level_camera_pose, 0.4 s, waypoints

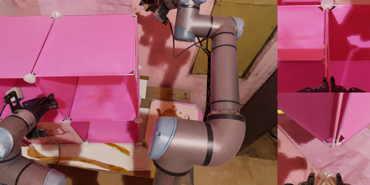R 28 454 763, -55 54 64, -71 -71 -1, 38. L -366 607 365, -1 57 82, -100 0 -1, 6. Camera 1187, 0 84 54, 100 0 0
R507613441445554564429429499038 L409652341499557582400500499006

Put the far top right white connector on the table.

R517644442449564558431430517000 L409652341499557582400500499000
